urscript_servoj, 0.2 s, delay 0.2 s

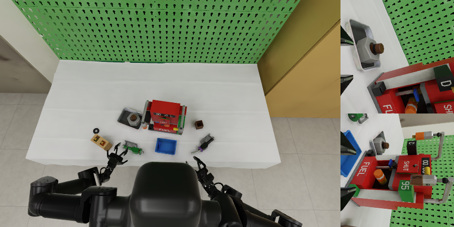R joints 47 -68 28 -133 -20 -23 -26, 249 -137 205, 81 56 -17, 56 -83 0, 46. L joints -13 83 -85 -111 30 -34 43, 333 294 128, 92 -30 -25, -36 -89 -28, 44. Camera 70 -6 1249, 42 0 -91, 5 -100 2
servoj([0.8121, -1.1862, 0.4871, -2.3160, -0.3451, -0.4048, -0.4548]) # right
rq_move(144) # right
servoj([-0.2343, 1.4437, -1.4878, -1.9299, 0.5189, -0.5946, 0.7547]) # left
rq_move(149) # left

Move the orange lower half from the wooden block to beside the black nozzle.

rq_move(143) # right
servoj([-0.1948, 1.4967, -1.5210, -1.7514, 0.6426, -0.8690, 0.5527]) # left
rq_move(165) # left
